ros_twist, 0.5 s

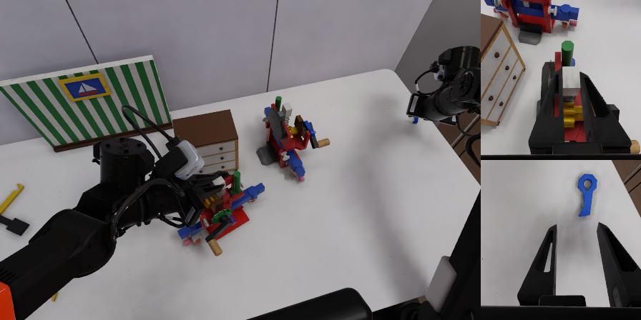R 436 -547 45, 41 -24 -88, -54 -84 -2, 34. L 316 0 169, 27 -83 -49, -95 -31 0, 14. Camera 58 25 663, 51 -13 -85, -26 -97 0

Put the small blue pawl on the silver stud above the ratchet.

right_twist: {linear: {x: 0.010, y: -0.027, z: -0.002}, angular: {x: -0.02, y: 0.02, z: -0.03}}
right_gripper: {position: 0.034}
left_twist: {linear: {x: 0.000, y: 0.000, z: 0.000}, angular: {x: 0.00, y: 0.00, z: 0.00}}
left_gripper: {position: 0.000}
